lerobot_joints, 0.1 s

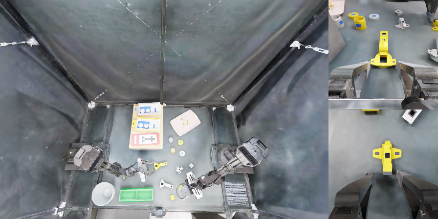R joints 36 1 48 -16 18 26, -184 -181 17, -15 36 -92, 92 39 0, 33. L joints -25 22 48 -54 -47 20, -63 44 18, 24 -82 -51, -96 -28 -1, 49. Camera -164 1 1135, 44 -2 -90, 1 -100 3
{"right_j1.pos": 36.1, "right_j2.pos": 1.5, "right_j3.pos": 48.1, "right_j4.pos": -16.2, "right_j5.pos": 18.0, "right_j6.pos": 26.4, "right_grip.pos": 52, "left_j1.pos": -25.2, "left_j2.pos": 22.3, "left_j3.pos": 48.5, "left_j4.pos": -54.4, "left_j5.pos": -47.1, "left_j6.pos": 20.2, "left_grip.pos": 78}

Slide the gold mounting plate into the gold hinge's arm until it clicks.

{"right_j1.pos": 35.5, "right_j2.pos": 2.4, "right_j3.pos": 46.7, "right_j4.pos": -15.8, "right_j5.pos": 18.1, "right_j6.pos": 25.9, "right_grip.pos": 54, "left_j1.pos": -25.2, "left_j2.pos": 22.3, "left_j3.pos": 48.5, "left_j4.pos": -54.4, "left_j5.pos": -47.1, "left_j6.pos": 20.2, "left_grip.pos": 11}
